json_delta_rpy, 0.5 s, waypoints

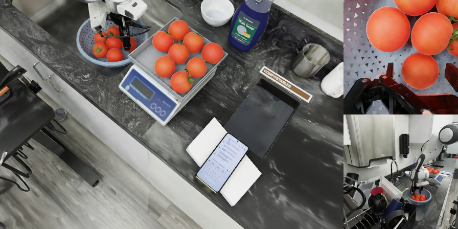R 558 -201 -89, -2 0 -100, 61 80 -1, 74. Camera 135 -717 672, 35 22 -91, 63 -78 6

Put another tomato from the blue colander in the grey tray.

{"arm": {"position": {"x": 11.4, "y": -4.1, "z": -29.3}, "rotation": {"roll": -0.2, "pitch": -1.2, "yaw": -0.1}}}
